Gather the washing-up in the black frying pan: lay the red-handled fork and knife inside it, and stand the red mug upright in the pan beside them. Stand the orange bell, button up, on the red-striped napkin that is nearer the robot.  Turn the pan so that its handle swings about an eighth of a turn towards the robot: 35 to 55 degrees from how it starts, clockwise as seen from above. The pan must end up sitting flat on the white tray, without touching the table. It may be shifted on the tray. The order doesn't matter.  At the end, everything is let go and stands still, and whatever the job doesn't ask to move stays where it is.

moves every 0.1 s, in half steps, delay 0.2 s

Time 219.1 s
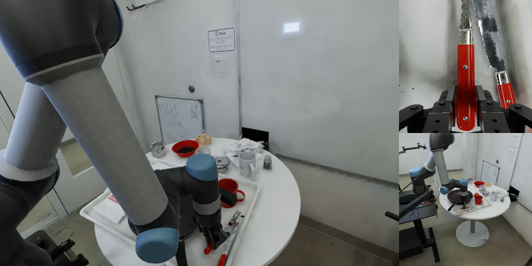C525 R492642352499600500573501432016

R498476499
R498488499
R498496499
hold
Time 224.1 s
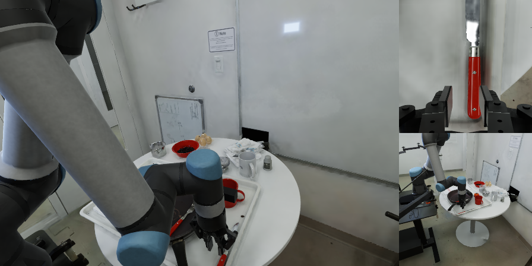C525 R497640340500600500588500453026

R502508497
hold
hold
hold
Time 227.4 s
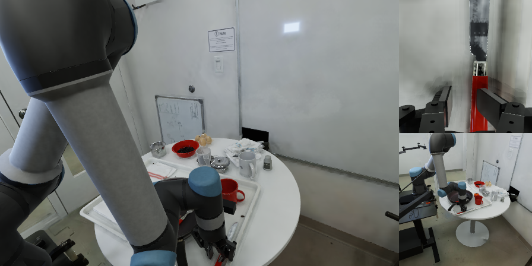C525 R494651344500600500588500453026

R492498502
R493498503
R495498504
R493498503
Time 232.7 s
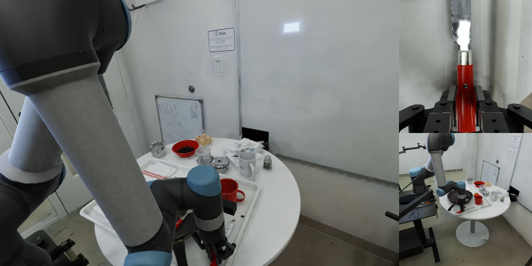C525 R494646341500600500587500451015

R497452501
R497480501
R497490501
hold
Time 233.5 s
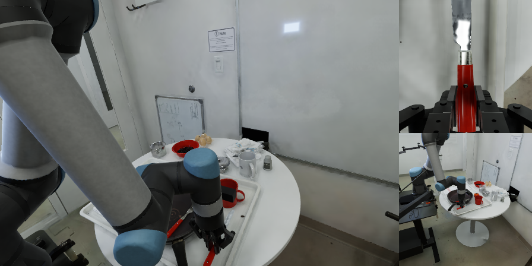C525 R494636341500600500587500450015

R496474502
R474460522500502500490
R454456539
R421470568500506500490
R403488583500506500490
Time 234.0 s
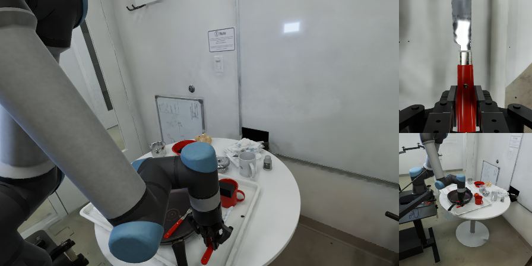C525 R490630344500600500586500450015

R387508596500508500490
R386512598498508499490
R388522597498508499490
R388530595500508500490
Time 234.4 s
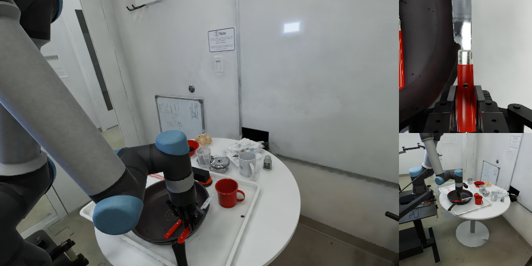C525 R469630362500600500584500445015

R404552581
R413568570500506500490
R447578542
R466574524
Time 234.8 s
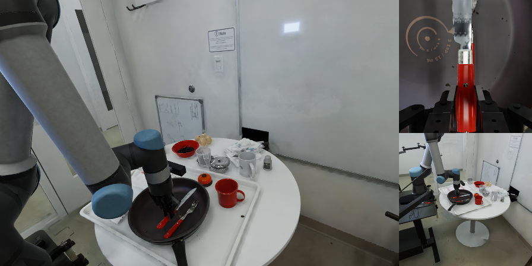C525 R454637375500600500582500443015

R491558504
R493544503
R500524500
R500516500
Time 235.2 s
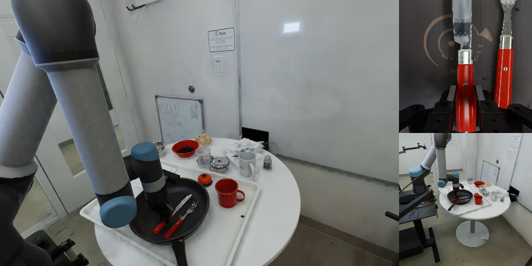C525 R450647378500600500581500442015

R500506500499500502514
R500506500499500502510
R502504501500500500510
R504502500
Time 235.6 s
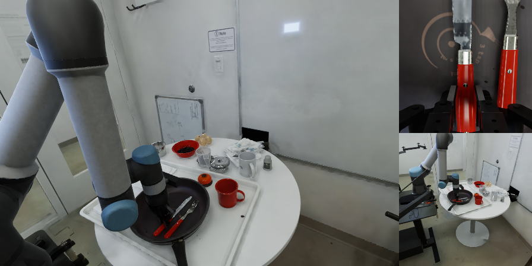C525 R449649378499600500581500442022

R502502501
hold
hold
hold
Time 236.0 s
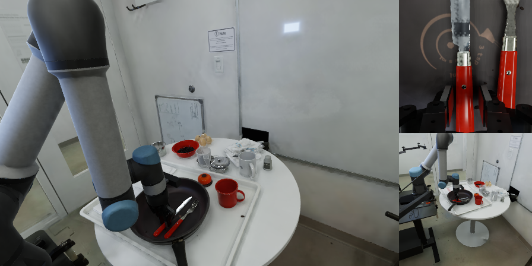C525 R450649378500600500581500442025

hold
R500488500
R500474500
R511440505
R520416510
R557404529
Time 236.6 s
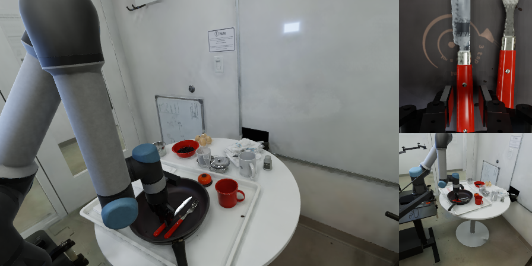C525 R450643379500600500581500442025

R585408545
R615428561
R622444566
R629466570500500500506
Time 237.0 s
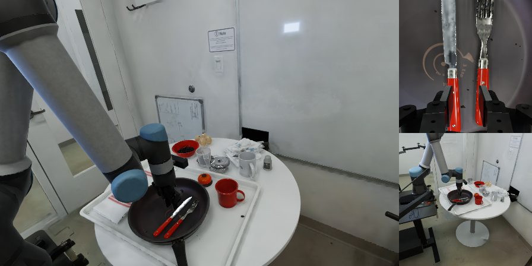C525 R463630385500600500581500442025

R629476570500500500506
R622488568500500500508
R617494565
R596502554
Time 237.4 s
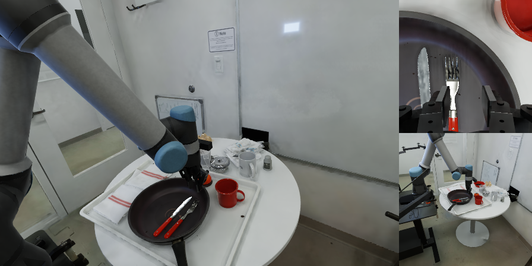C525 R486625397500600500581500442031

R580508546
R547514527
R529518518
R507512504
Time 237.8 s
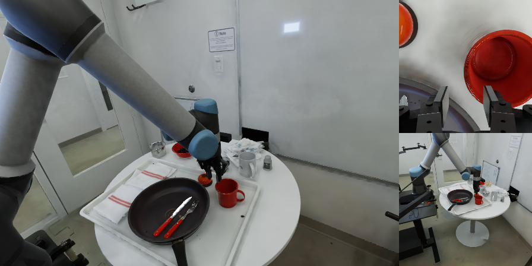C525 R502626406500600500581500442033

R504506505
hold
hold
hold
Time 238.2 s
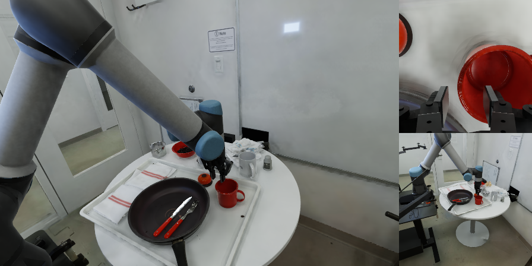C525 R503627407500600500581500442033

hold
R496514502
R493526503
R494540501
R496544500
R497536498
R497522498
R497508498500500500467
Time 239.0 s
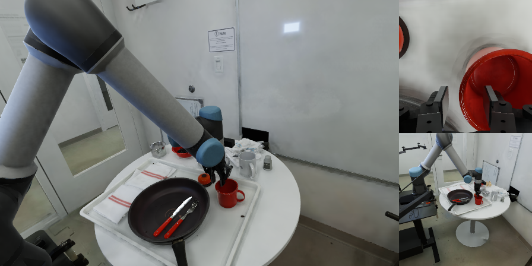C525 R502634407500600500581500442033

R498506499500500500467
R498504499500500500468
R498502499499500502483
R497500498499500502490
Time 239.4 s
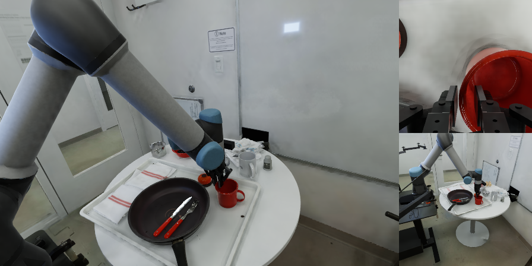C525 R502635407500600500581500442010

R497500498499500502490
R497484498500500500490
R498468499
R498436499
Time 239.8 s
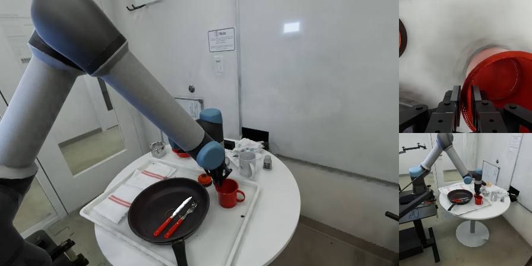C525 R502634407500600500581500442010

R498416499
R500420500
R502440501
R503470502
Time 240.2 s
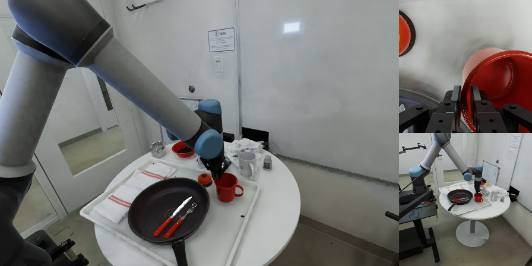C525 R502623407499600500581500442009

R503482502
R503492502
R503492502
R502494501
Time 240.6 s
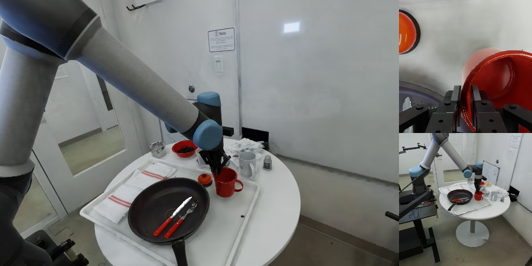C525 R502620407499600500581500442009

hold
hold
hold
hold
